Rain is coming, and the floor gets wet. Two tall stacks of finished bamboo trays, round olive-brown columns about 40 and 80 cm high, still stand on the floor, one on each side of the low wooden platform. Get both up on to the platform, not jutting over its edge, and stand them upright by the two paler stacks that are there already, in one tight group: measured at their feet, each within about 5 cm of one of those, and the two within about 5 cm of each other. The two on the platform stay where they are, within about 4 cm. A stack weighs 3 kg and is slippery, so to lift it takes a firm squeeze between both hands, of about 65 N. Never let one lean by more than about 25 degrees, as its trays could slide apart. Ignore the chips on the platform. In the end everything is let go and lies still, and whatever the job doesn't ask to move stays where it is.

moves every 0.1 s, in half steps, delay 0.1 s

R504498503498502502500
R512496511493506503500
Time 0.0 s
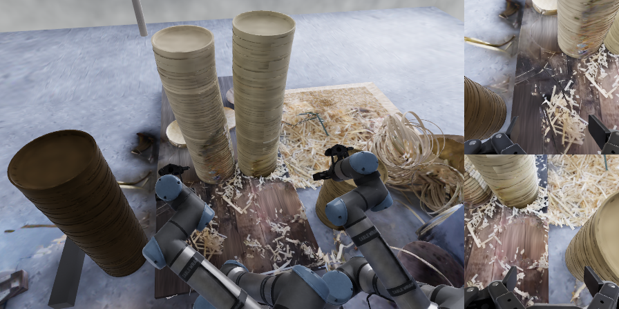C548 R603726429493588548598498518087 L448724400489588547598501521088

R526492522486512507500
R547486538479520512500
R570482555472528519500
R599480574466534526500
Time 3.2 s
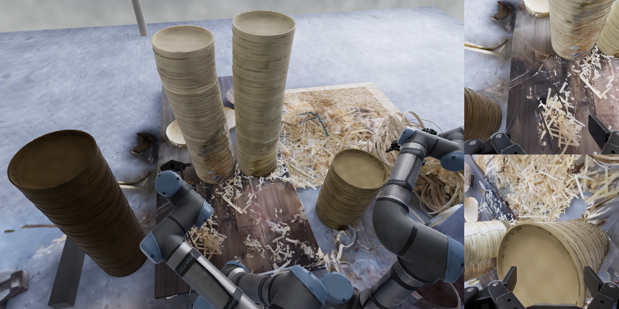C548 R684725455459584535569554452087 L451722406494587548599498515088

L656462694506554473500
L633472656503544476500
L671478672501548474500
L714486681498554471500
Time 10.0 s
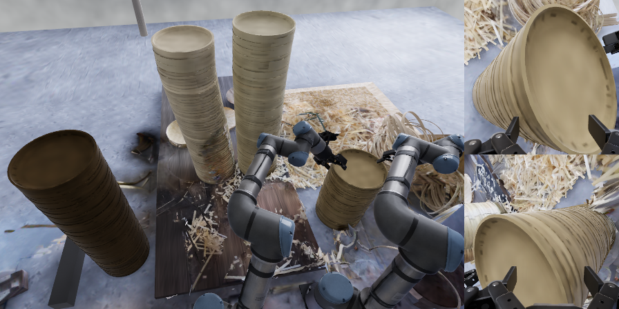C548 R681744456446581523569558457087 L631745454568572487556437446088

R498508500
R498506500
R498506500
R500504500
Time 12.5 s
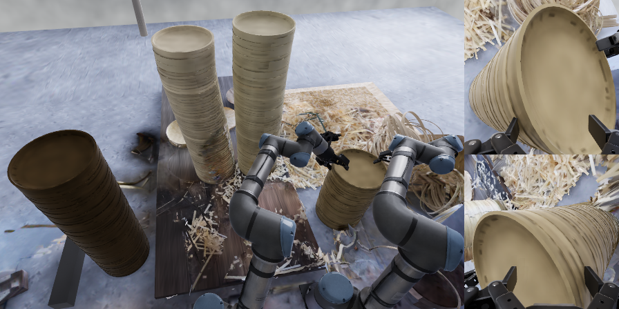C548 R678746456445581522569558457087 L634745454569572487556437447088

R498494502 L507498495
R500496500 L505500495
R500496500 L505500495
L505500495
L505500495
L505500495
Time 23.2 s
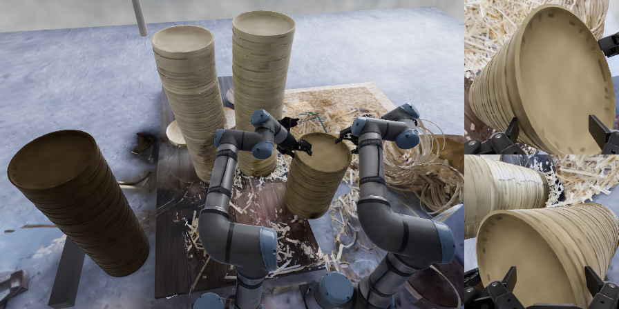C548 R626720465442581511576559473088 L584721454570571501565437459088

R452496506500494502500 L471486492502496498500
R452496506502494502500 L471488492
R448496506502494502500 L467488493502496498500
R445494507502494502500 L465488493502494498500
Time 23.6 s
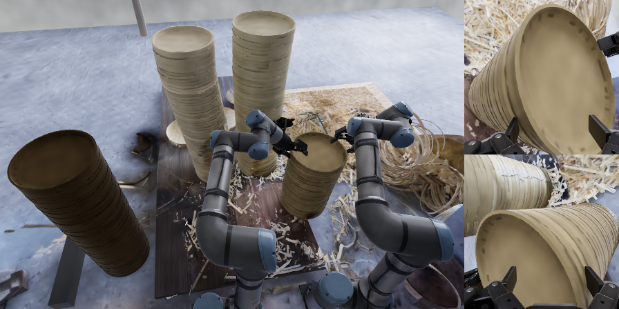C548 R621721466442581510577558474088 L579721453570572502566437460088

R442494506502492502500 L463488492502494498500
R442494506502492502500 L461488492502494498500
R441494508502492502500 L460488494502494498500
R452494506502494502500 L471488494
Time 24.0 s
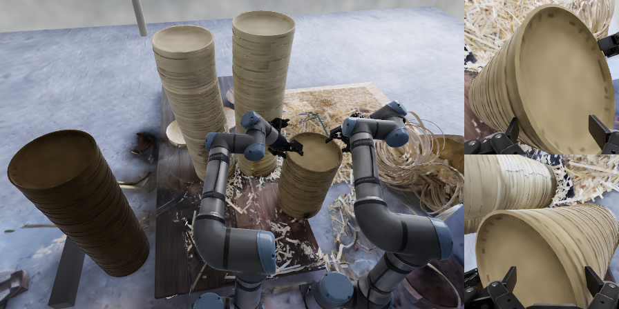C548 R616721466442581508578558476088 L574721453570572504567437462088

R452494506 L471488494
R450494506500494502500 L471488494502496498500
R448494506500494502500 L466488495
R443494507500494502500 L464488495503496496500
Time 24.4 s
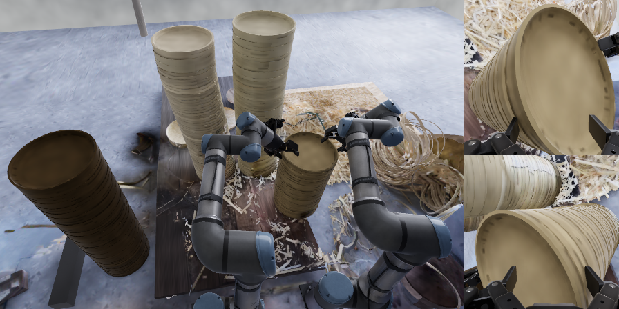C548 R611721467442581507578558478088 L570721453569572506568437464088

R443494507502494502500 L462488494503496496500
R441494508502494502500 L462490494503496496500
R500500500500500500500 L500500500500500500500
R500500500 L500500500
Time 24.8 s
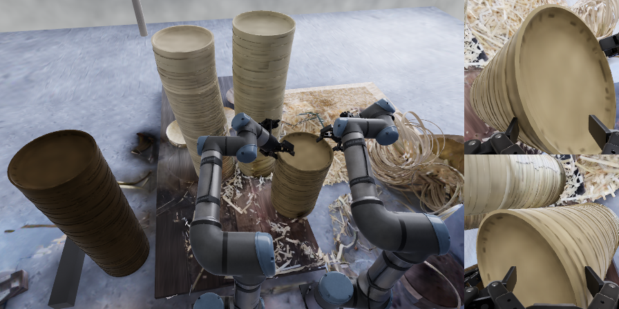C548 R606721468441581506579558480088 L565721453569572507569437465088

R519500498 L506498501
R527500497 L516498501
R534500495 L524500501
R531500496 L522502501
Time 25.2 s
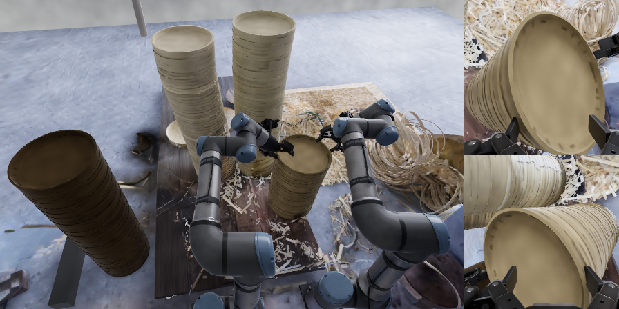C548 R607721468441581506578559480087 L565721453570572507569437464088

R525500499 L518500500
R515502499 L513500499
R508502500 L506498499
R506504501 L504498499
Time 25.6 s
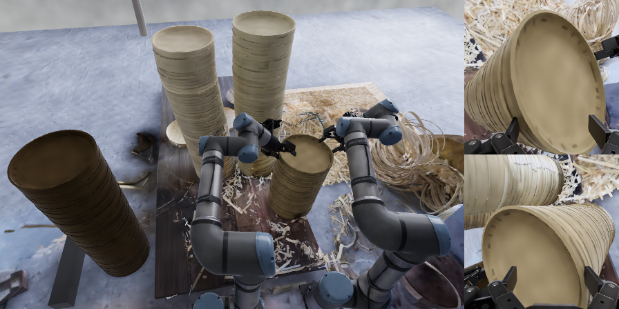C548 R609720467441581506578559479087 L567721453569572507569437464088

R504504501
R504502503
hold
hold
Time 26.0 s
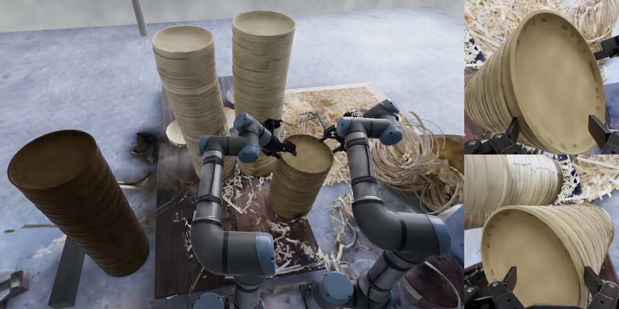C548 R610720467441581506578558479087 L568721453569572507569437464088

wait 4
R500502500 L494500501
R502504498500504500500 L487500503500502500500
R504506499 L481500504500504500500
R504508499498506498500 L476500505
R504506499 L480500506
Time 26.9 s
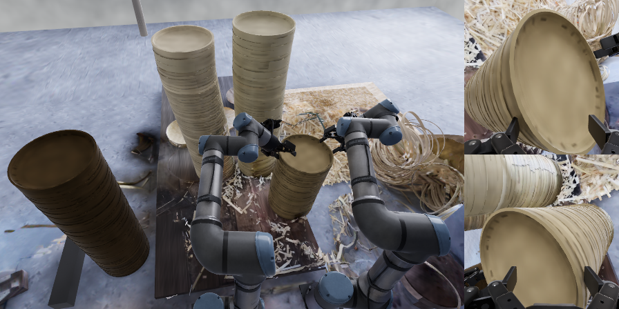C548 R610721468441581506578558478087 L567721453569572506569437464088

R506508499 L480504506
R508508500 L483506505
R510510500 L485508503
R511508498 L487508501
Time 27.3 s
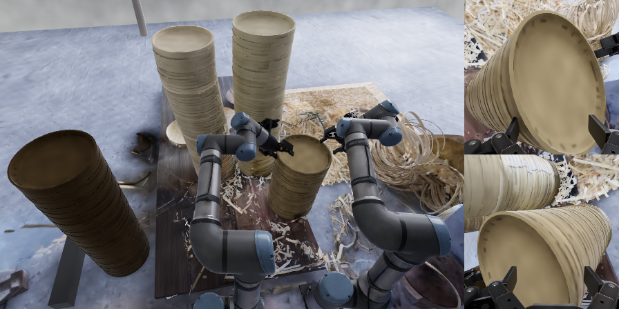C548 R611722468442581507578558477087 L565721454569572505568437463088

R508510500 L492512500
R506512499 L494512501
R504512499 L496512501
R502512498 L496512501
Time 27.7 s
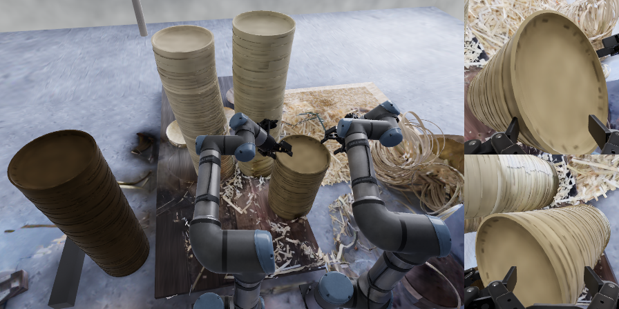C548 R612723468442581507578557477087 L563723454570572505568437463088

R502512500 L496510499
R502512500 L496510499
R502510500 L498510500
R500510500 L498508500
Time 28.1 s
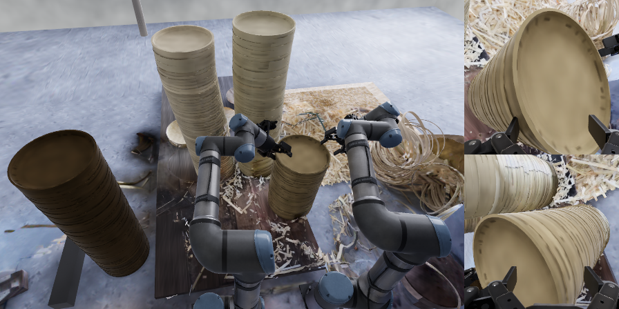C548 R612724468442581507578557477087 L563724454570572505568437463088

R500508498 L498508500
R500508498 L498508500
R500508498 L498508500
R500508498 L500508500
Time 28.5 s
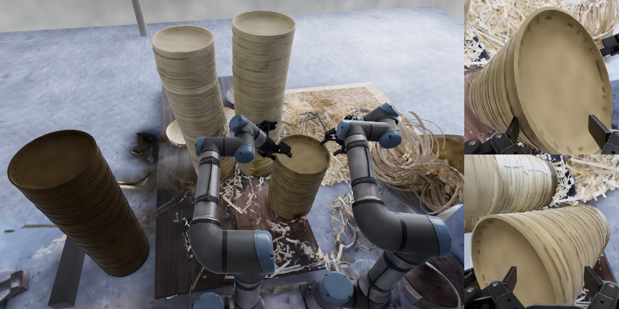C548 R612725468442581507578557477087 L563725454570572505568437463088

R500508498 L500508500
R500508498 L500508500
R500508498 L500508500
R500506498 L500508500
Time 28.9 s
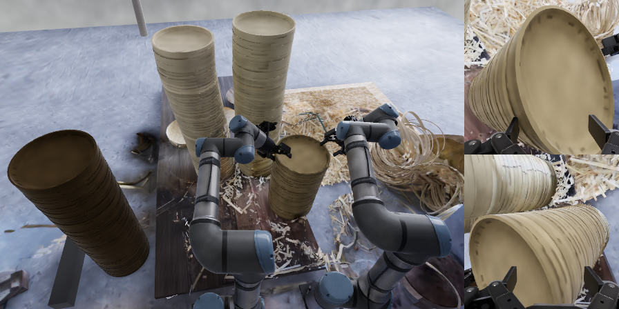C548 R612726468442581507578557477087 L563726454569572505568437463088

L500506500
L500504500
hold
hold
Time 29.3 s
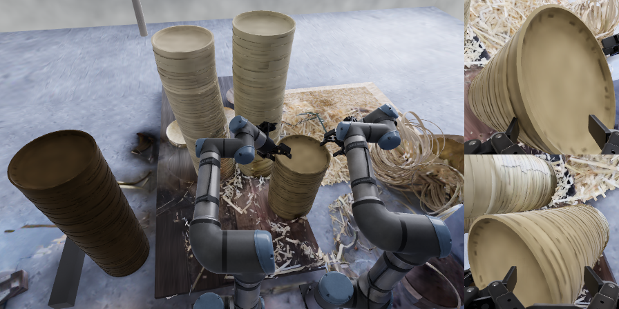C548 R612727467442581507578557477087 L563726454570572505568437463088

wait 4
R496500501 L496502499
R494500501 L494502499500502500500
R489500502 L492502498
R487500501 L492502498
R487500501 L492500498
R487500501 L494500499
R487500501 L494498499
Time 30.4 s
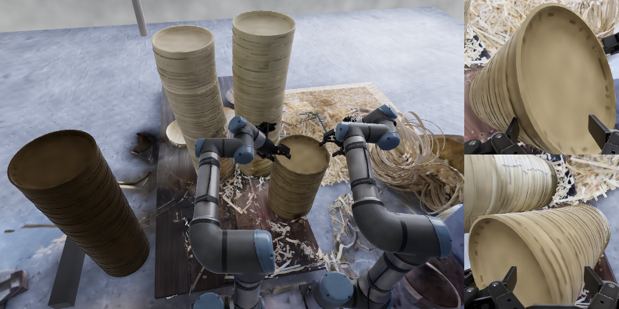C548 R611727467442581507578557477087 L562727454570572505568437463088

R488500500 L494498501
R490500500 L494498501
R490500500500500502500 L492498500
R490500500 L492498500
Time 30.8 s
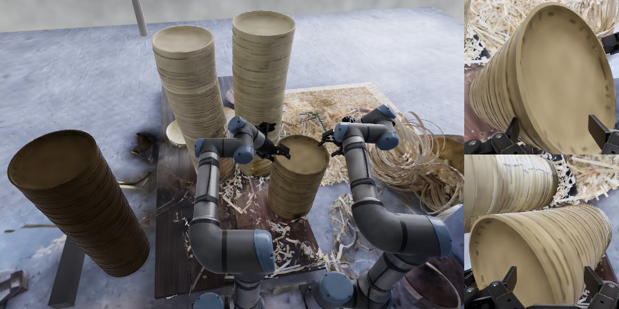C548 R610727468442581507578557477087 L562727454570572504568437463088

R490500500 L492498498
R489500502 L492498498
R489500502 L494498499
R489500502 L494500499
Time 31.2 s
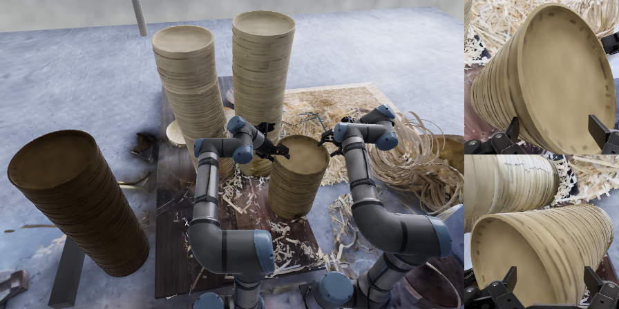C548 R609727468442581507578558477087 L561727454570572505568437463088

R490500500 L494500499
R492500500 L494500499
R494500501 L494498499
R496500501 L496498499
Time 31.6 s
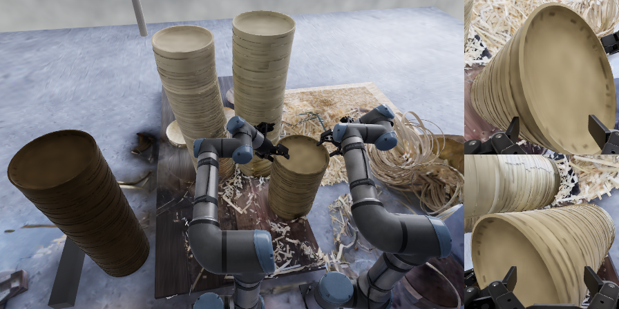C548 R608727468442581507578558477087 L561727453570572505568437463088

hold
hold
R496500499 L504500501
R494500499 L506500501
R494500499 L508500502
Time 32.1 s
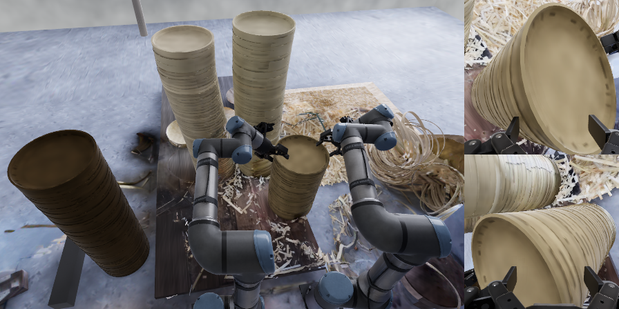C548 R608727468442581507578558477087 L560727453570572505568437463088

R492500498 L508500502
R492498498 L510500502
R492498500 L510500502
R494500501 L510502502
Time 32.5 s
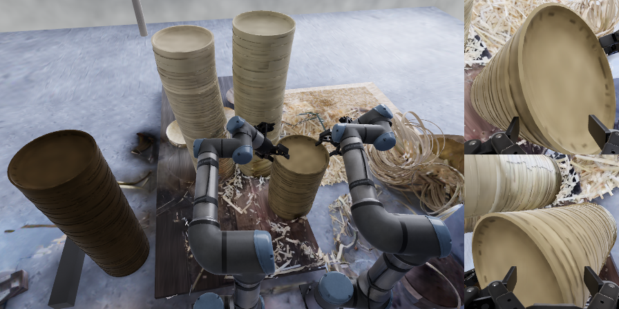C548 R607727468442581507578558477087 L561726453570572505568437463088

R494500501 L510502502
R496500499 L508502502
R494500499 L508502502
R494500499 L510502502
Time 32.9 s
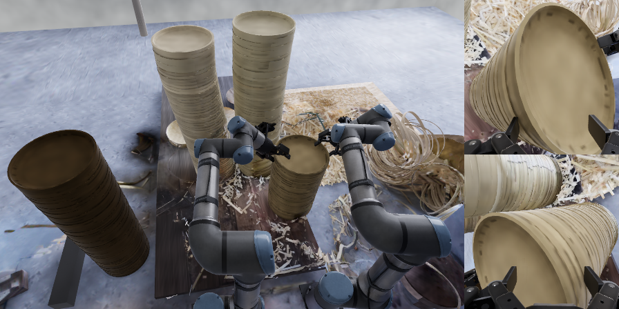C548 R606727468442581507578558477087 L562726453570572505568437463088

R494500499 L508502502
R494498499 L508502502
R494498499 L510502502
R496498499 L508502502
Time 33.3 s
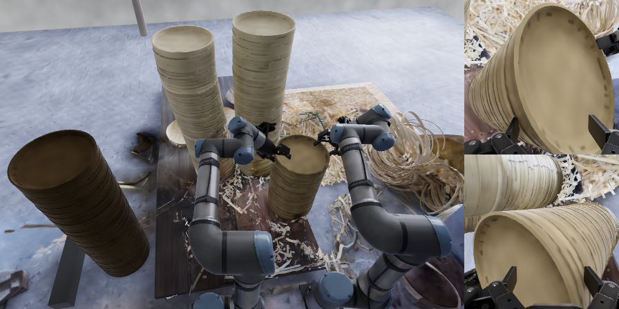C548 R605727468442581507578558477087 L562726453570572505568437463088

L508502502
R498500500 L508502502
L506502501
L506502501
L506502501
L506502501
L506502501
L506502501
L506502501
L506502501
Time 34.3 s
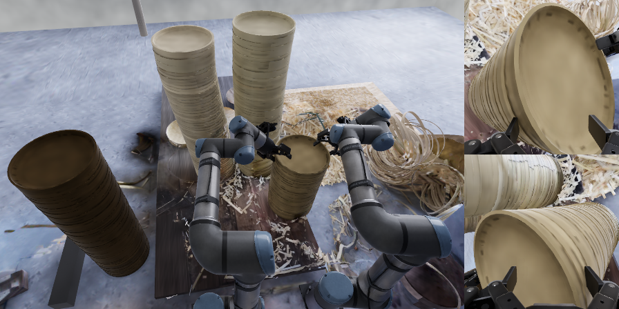C548 R604727468442581507578558477087 L563726453569572505568437463088

L506502501
L506502501
L504502501
L504502501
L504502501
R498500500 L506502501
L506502501
R496500499 L508502500
R496500499 L508502500
R496500499 L508502500
L508502500
L508502500
L508502500
L508502500
L508502500
L508502500
L508502500
R496498499 L508502500
R496498499 L508502500
R496498499 L508502500
L508502500
L508502500
R494498499 L506502499
R492498498 L506502499
R492498500502500502500 L508500500
R490496500 L508500500498502498500
R490494500 L510498500
R492494500 L510496500
R492492500 L512494500
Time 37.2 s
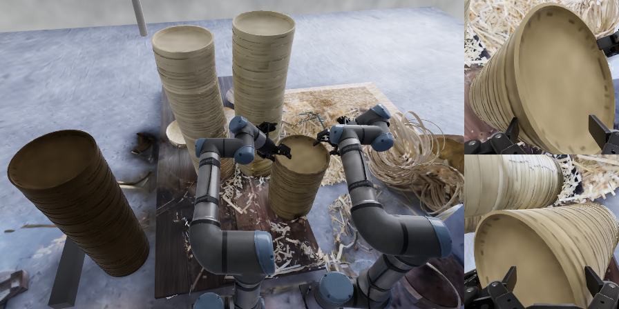C548 R604727467442581508578558477088 L563726453569572505568437463088

R492490500 L512492500500502498500
R492490500 L512490500
R492488500501498504500 L512490500503502496500
R492486500 L512488500
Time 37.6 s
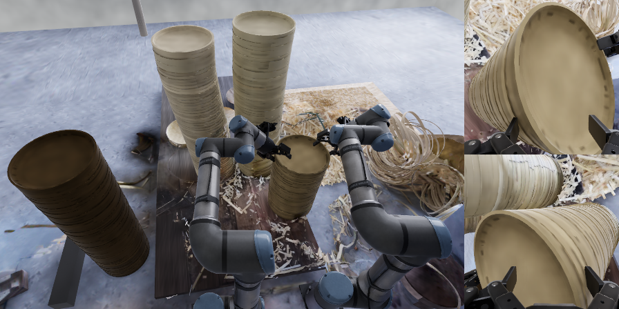C548 R604727467442581508578558477088 L563726453569572504568437463088

R491484502 L512486500
R491484502 L513484499
R491482502 L513480499
R491480502 L513476499
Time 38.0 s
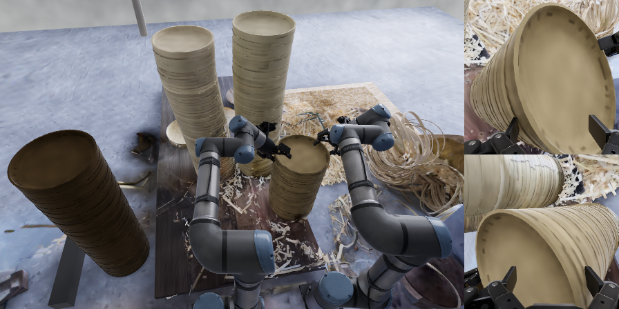C548 R604726467442581507578558477088 L563726453569572504568437463088

R491478502 L513474499
R491476502 L513472499
R491476502 L513470499
R491476502 L513472499
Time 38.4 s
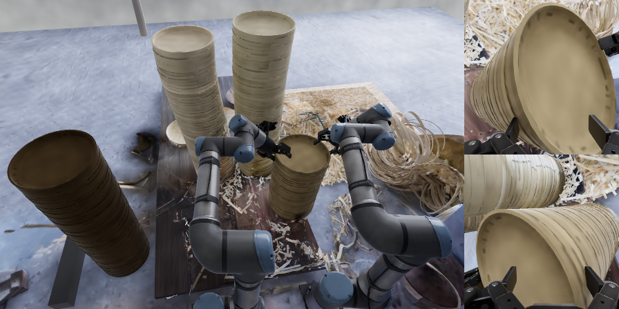C548 R604724467442581507578558477088 L563725453569572505568437463088

R491476502 L513472499
R491480502 L513476499
R491484502 L513480499
R491488502 L513484499
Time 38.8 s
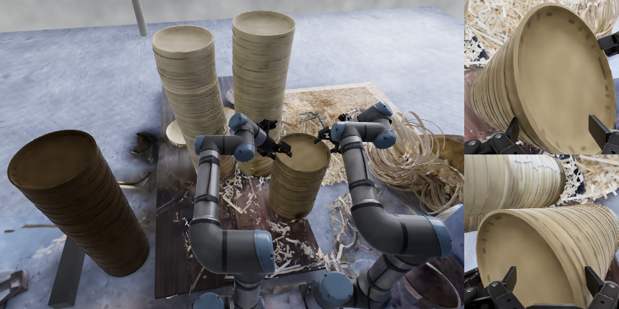C548 R604723467442581507578558477088 L563723453569572505568437463088

R491490502 L513486499
R491492502 L513488499
R491492502 L513488499
R491492502 L513490499
R491492502 L513490499
R491492502 L513490499
R491492502 L513490499
R491492502 L513490499
R491492502 L513490499
R491492502 L513490499
R491492502 L513490499
R489492502 L512490500
R487492501 L510490500
R485492503 L508490500
R483492503 L504490501
R479492504 L500490500
R474492505 L496490501
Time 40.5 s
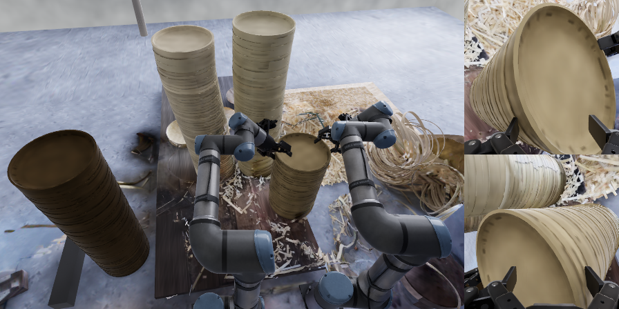C548 R604722467441581507578559477088 L563722453570572505568437463088

R471492504 L493490503
R469492504 L491490502
R467492503 L487490501
R463492503 L485488503
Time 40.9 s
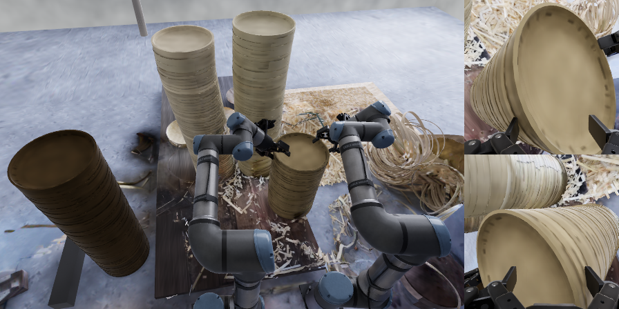C548 R602722468441581507578559477088 L561722454570572505568437463088

R459490502 L481488502
R456490503 L479488502
R454490503 L477488503
R454490505 L477488503
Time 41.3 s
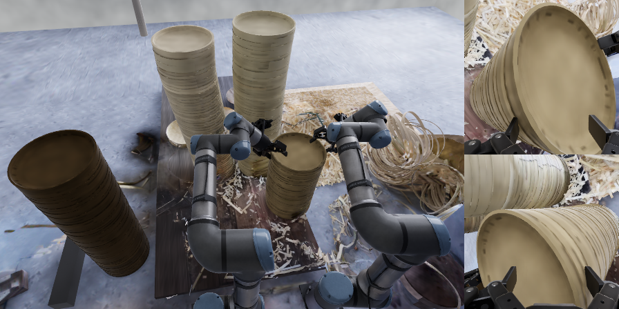C548 R599723468441581507578559477088 L557723454570572504568437463088

R452490504 L475488503
R452490504 L475488503
R452490504 L475488503
R452488504 L475488503
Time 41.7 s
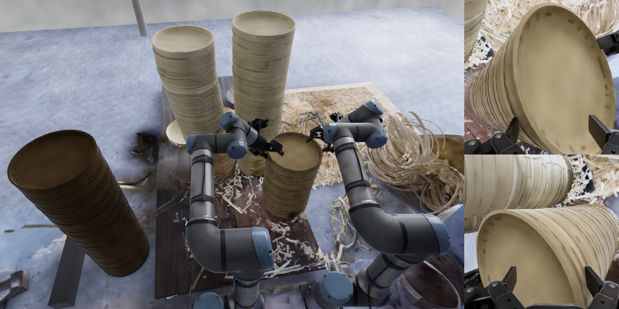C548 R595723469441581507578559477088 L553723454570572504568437463088

R451488502 L474488505
R451488502 L474488505
R451488502 L474488505
R450488504 L474488505
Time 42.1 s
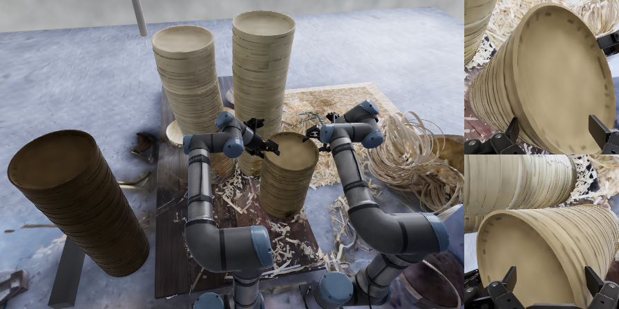C548 R591723469441581507578559477088 L549722455570572504568437463088

R450488504502498502500 L473490505502500498500
R450488504 L473490505
R450488504 L473490505
R450490504 L473490505
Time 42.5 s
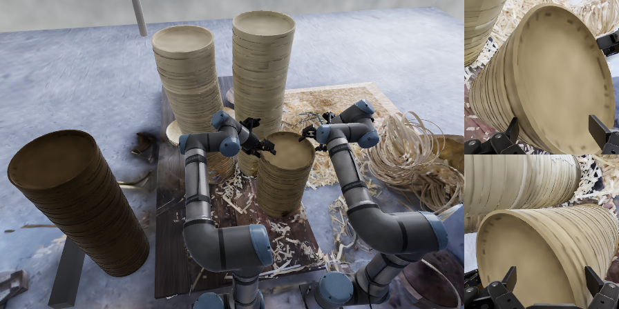C548 R586722470441581507578559477088 L545722455570572505568436463088

R448490504 L473490505
R448490504 L473492505
R451488502 L473492505
R451488502 L473494505
